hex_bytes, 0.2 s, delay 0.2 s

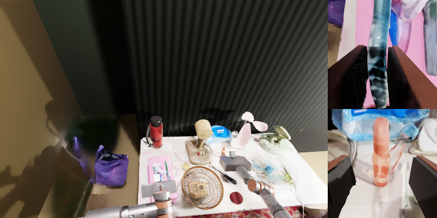R 418 853 553, -1 48 88, 100 0 1, 48. L -15 793 331, -7 88 47, 99 -1 16, 15. Base. Camera 939, 1 66 75, 100 -2 0

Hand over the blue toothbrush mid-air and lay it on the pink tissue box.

7B07FC9288067FA7FC5907CE7D786F8098037FCFFF800800800
